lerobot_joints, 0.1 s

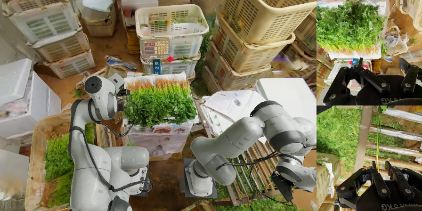R joints -53 26 -40 -138 38 153 -58, -69 -696 61, 0 0 -100, 92 40 0, 28. L joints 2 -63 10 -160 4 125 7, 348 280 441, 47 -2 -88, -1 100 -3, 88. Camera -183 29 1231, 50 2 -87, 2 -100 -2
{"right_j1.pos": -52.8, "right_j2.pos": 26.2, "right_j3.pos": -40.0, "right_j4.pos": -138.3, "right_j5.pos": 38.2, "right_j6.pos": 153.2, "right_j7.pos": -57.7, "right_grip.pos": 32, "left_j1.pos": 2.2, "left_j2.pos": -62.7, "left_j3.pos": 9.6, "left_j4.pos": -159.8, "left_j5.pos": 3.8, "left_j6.pos": 124.9, "left_j7.pos": 7.1, "left_grip.pos": 100}

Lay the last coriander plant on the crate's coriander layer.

{"right_j1.pos": -56.8, "right_j2.pos": 29.4, "right_j3.pos": -35.1, "right_j4.pos": -137.6, "right_j5.pos": 43.1, "right_j6.pos": 156.0, "right_j7.pos": -61.5, "right_grip.pos": 32, "left_j1.pos": 2.2, "left_j2.pos": -62.7, "left_j3.pos": 9.6, "left_j4.pos": -159.8, "left_j5.pos": 3.8, "left_j6.pos": 124.9, "left_j7.pos": 7.1, "left_grip.pos": 100}
